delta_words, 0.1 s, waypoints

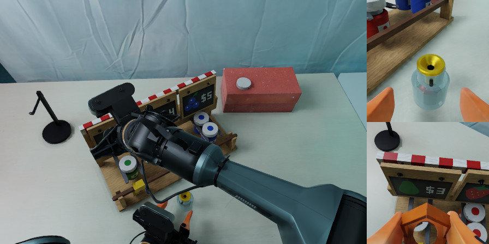R -126 490 337, -37 74 56, 83 -1 56, 43. L -16 695 236, 43 38 82, 89 -1 -46, 65. Camera 746, 0 80 60, 100 0 0

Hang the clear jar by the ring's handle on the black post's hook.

R right 0 tipaway 0 close 43 L right 5 down 12 near 1 tipaway 0 open 1
